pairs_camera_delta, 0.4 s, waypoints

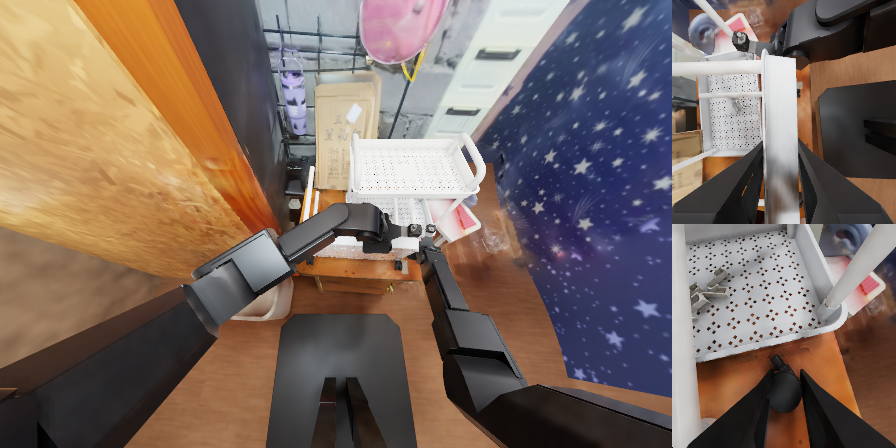R 327 91 756, 15 -14 98, 97 20 -12, 30. L 139 51 547, 44 33 83, -9 94 -33, 34. Base. Camera 721, 0 -50 -87

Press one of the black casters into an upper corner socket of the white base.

R: position x=-2 y=+1 z=+0 rotation rx=+0.0 ry=-0.1 rz=+0.1 grip=+15 | L: position x=+0 y=+0 z=+0 rotation rx=-0.1 ry=+0.0 rz=+0.0 grip=-34 | base forward=+0 left=+0 turn_left=+0.0
